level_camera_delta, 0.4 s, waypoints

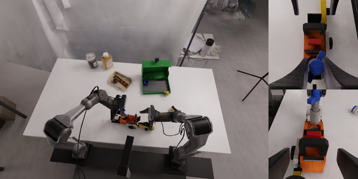R 50 941 346, -88 45 13, 14 -1 99, 69. L -68 891 365, 53 85 -8, -16 0 -99, 19. Camera 1059, 0 86 51, 100 -1 0

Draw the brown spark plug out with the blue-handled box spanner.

R500500500500500500500 L502502498499499499481
